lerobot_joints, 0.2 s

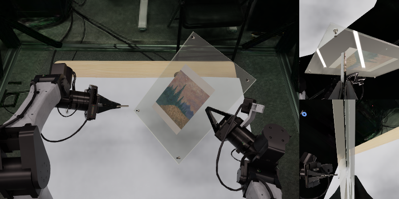R joints -17 63 25 28 -54 42, 325 -185 216, 79 61 -10, 34 -55 -76, 5. L joints 3 111 84 -60 67 -54, 374 96 161, 7 -92 -38, 80 -18 58, 5. Camera -4 -15 849, 50 1 -86, 0 -100 -1
{"right_j1.pos": -16.7, "right_j2.pos": 62.6, "right_j3.pos": 24.7, "right_j4.pos": 28.4, "right_j5.pos": -54.0, "right_j6.pos": 42.0, "right_grip.pos": 5, "left_j1.pos": 2.9, "left_j2.pos": 111.0, "left_j3.pos": 83.5, "left_j4.pos": -60.2, "left_j5.pos": 67.4, "left_j6.pos": -53.8, "left_grip.pos": 5}

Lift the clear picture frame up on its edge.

{"right_j1.pos": -16.5, "right_j2.pos": 62.7, "right_j3.pos": 25.8, "right_j4.pos": 28.9, "right_j5.pos": -54.3, "right_j6.pos": 41.9, "right_grip.pos": 0, "left_j1.pos": 2.2, "left_j2.pos": 112.8, "left_j3.pos": 83.2, "left_j4.pos": -60.6, "left_j5.pos": 68.3, "left_j6.pos": -54.8, "left_grip.pos": 0}
